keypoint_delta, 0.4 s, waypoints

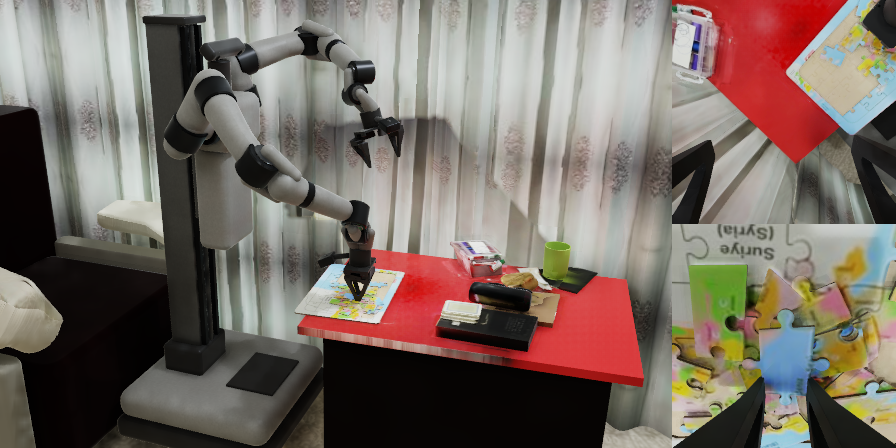R 61 812 1681, -1 100 -1, 27 1 96, 25. L 129 489 1861, 29 95 -12, -87 21 -44, 89. Camera 830, 0 34 94, 100 0 0

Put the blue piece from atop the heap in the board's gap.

R500488500501500504499500496
